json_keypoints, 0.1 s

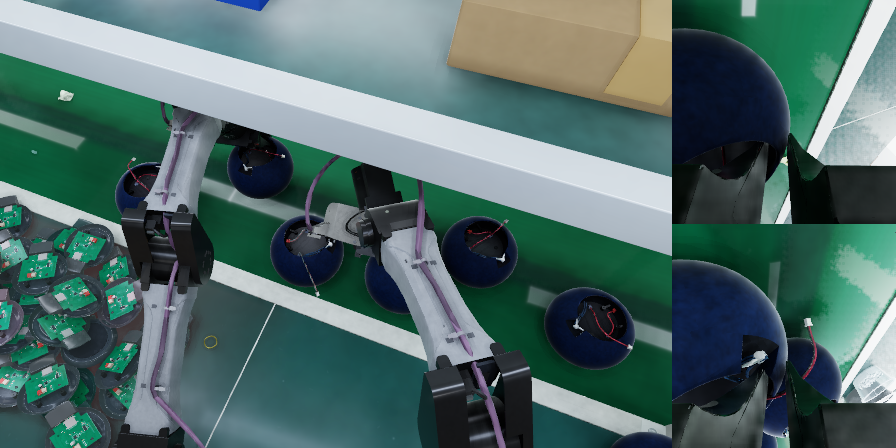R 475 9 92, 46 3 -89, 88 11 46, 12. L 604 358 91, 48 9 -87, 86 17 48, 14. Camera 60 -17 809, 48 19 -85, 37 -93 0
{"right": {"points": [419.6, 5.0, 198.6, 460.8, 7.1, 84.8, 489.4, 10.7, 99.8]}, "left": {"points": [547.2, 347.8, 195.5, 619.1, 361.1, 98.9, 589.8, 355.4, 82.3]}}

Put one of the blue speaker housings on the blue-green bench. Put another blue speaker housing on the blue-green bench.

{"right": {"points": [422.3, 6.2, 242.8, 472.5, 11.3, 133.5, 489.8, 13.2, 143.4]}, "left": {"points": [541.1, 347.8, 229.2, 613.4, 361.3, 133.8, 596.9, 358.1, 123.0]}}
